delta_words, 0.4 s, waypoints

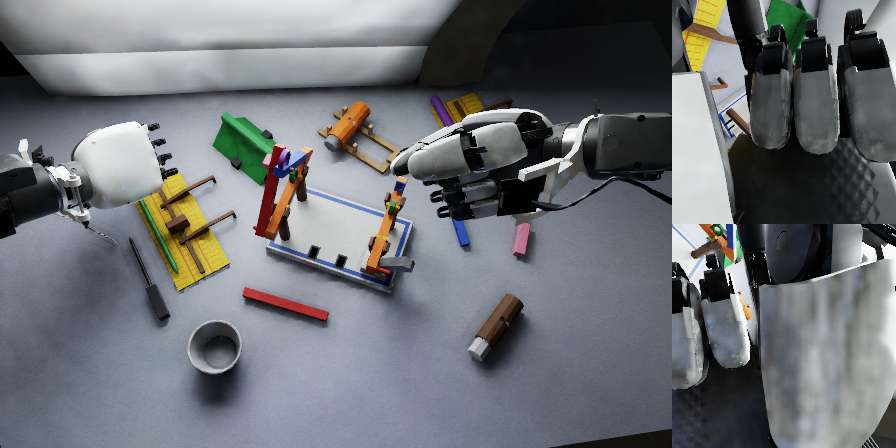R 69 461 258, -95 -28 -10, 30 -86 -41, 25, tips 23 99 80, 27 51 86, 23 74 8, 40 72 -2, 58 70 -13. L -295 681 374, -9 98 17, 87 -1 50, 24, tips 35 -97 69, 36 -52 76, 15 -76 6, 30 -74 -6, 46 -72 -18. Camera 744, 0 92 40, 100 0 0

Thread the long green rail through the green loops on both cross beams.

R right 0 open 5t500499500i500501500 L right 2 down 26 away 2 tipnear 1 open 7t500501500i500500500
